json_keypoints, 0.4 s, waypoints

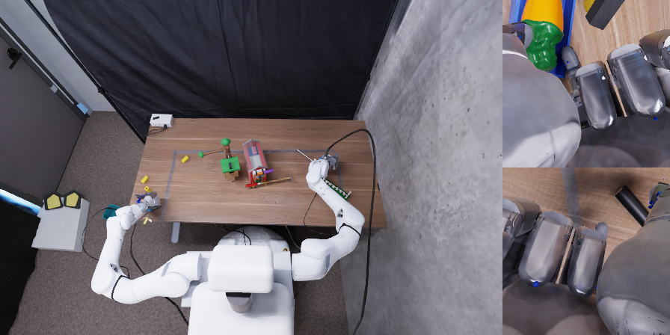R 605 -447 52, -17 -22 -96, -67 74 -5, 52, tips -63 -132 236, -60 -196 236, -28 -145 135, -6 -146 132, 13 -153 122. L 392 578 42, 37 67 -65, 78 -60 -17, 34, tips -71 145 218, -71 188 219, -37 152 123, -16 154 122, 3 162 113. Camera -103 -32 1455, 46 2 -89, 1 -100 -2
{"right": {"points": [626.2, -419.6, 166.9, 629.5, -473.0, 53.7, 581.4, -420.1, 50.0], "thumb": [-63.2, -131.7, 235.6], "index": [-60.4, -196.3, 236.4], "middle": [-27.8, -145.1, 135.3], "ring": [-6.3, -146.4, 131.6], "little": [12.8, -152.7, 122.5]}, "left": {"points": [347.9, 498.1, 119.8, 413.0, 561.8, 37.2, 370.6, 594.1, 46.3], "thumb": [-71.4, 145.2, 217.7], "index": [-70.9, 188.2, 218.7], "middle": [-36.6, 151.7, 123.2], "ring": [-15.8, 154.2, 121.6], "little": [3.3, 161.7, 113.4]}}

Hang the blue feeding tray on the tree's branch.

{"right": {"points": [626.3, -419.8, 167.1, 629.6, -473.0, 53.9, 581.6, -420.3, 50.2], "thumb": [-63.4, -131.6, 235.6], "index": [-60.6, -196.6, 236.5]}, "left": {"points": [340.1, 483.7, 140.6, 406.5, 546.5, 57.7, 361.5, 580.7, 67.4], "thumb": [-71.2, 145.7, 217.6], "index": [-70.7, 187.8, 218.6], "ring": [-15.9, 154.3, 121.5]}}
